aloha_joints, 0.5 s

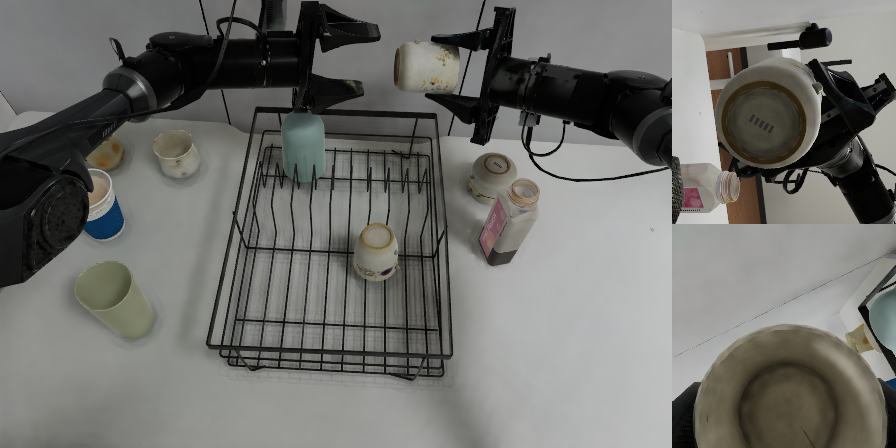R joints -1 122 -93 88 57 0, 534 -126 251, 49 84 -23, -44 1 -90, 63. L joints -13 134 -112 -93 62 23, 514 -24 272, 24 -96 -12, -9 -15 98, 87. Camera 2 -28 686, 55 4 -84, 7 -100 0
[-0.235, 2.334, -1.957, -1.618, 1.081, 0.403, 0.87, -0.016, 2.125, -1.624, 1.537, 0.997, 0.001, 0.63]

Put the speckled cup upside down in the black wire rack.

[-0.241, 2.342, -1.971, -1.616, 1.076, 0.393, 0.88, -0.001, 2.122, -1.617, 1.598, 1.017, 0.028, 0.52]
